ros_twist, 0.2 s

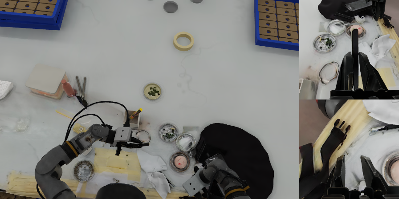R 147 -209 43, -28 30 -91, 77 64 -2, 24. L 268 6 113, -3 -89 -45, -100 3 1, 10. Camera 39 -40 1030, 42 2 -91, 11 -99 2

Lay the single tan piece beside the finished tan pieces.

right_twist: {linear: {x: -0.017, y: -0.001, z: -0.016}, angular: {x: -0.05, y: -0.10, z: 0.37}}
right_gripper: {position: 0.024}
left_twist: {linear: {x: 0.033, y: 0.008, z: 0.023}, angular: {x: -0.17, y: 0.00, z: 0.30}}
left_gripper: {position: 0.004}
